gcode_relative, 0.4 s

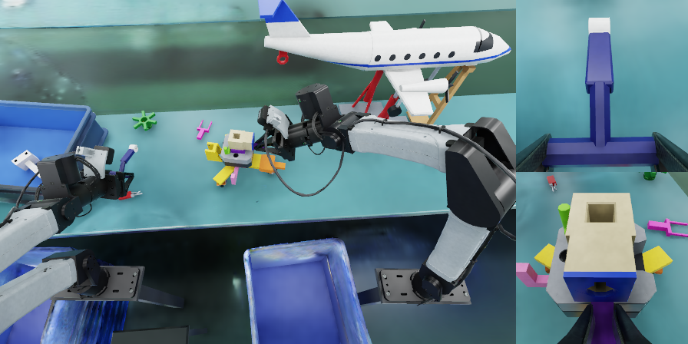R 323 0 136, 9 85 -52, 99 -10 0, 14. L 277 397 54, 73 -13 -67, -14 -99 4, 64. Camera -85 -3 714, 49 1 -87, 1 -100 -1

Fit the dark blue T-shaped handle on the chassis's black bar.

T1 G91 G1 X5.6 Y1.6 Z0.9 A0.3 B0.0 C2.6 S0.0
T2 G91 G1 X-9.9 Y-24.5 Z30.0 A0.5 B0.2 C-6.6 S52.4
